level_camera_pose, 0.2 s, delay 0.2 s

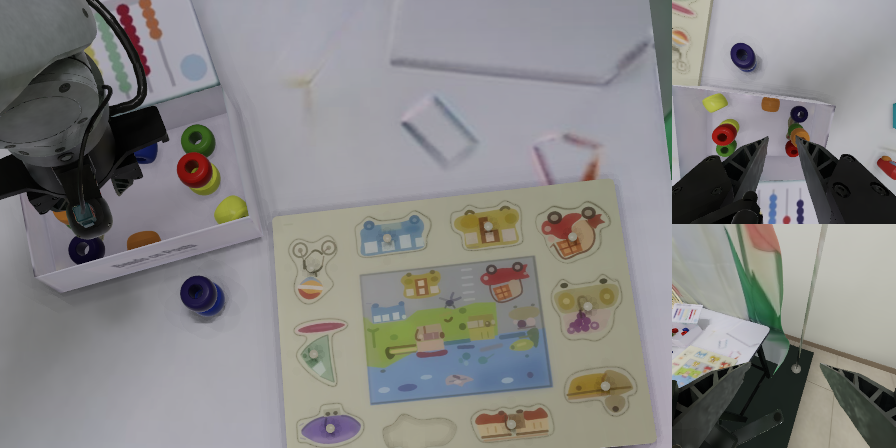R 409 531 185, -29 58 76, 94 0 35, 78. L -298 774 260, -14 99 -3, -91 -14 -38, 32. Camera 858, -12 95 28, 99 12 0
R602633296471558576594500535078 L426694315486599497409486462032

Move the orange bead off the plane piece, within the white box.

L420694315486599496406485469037
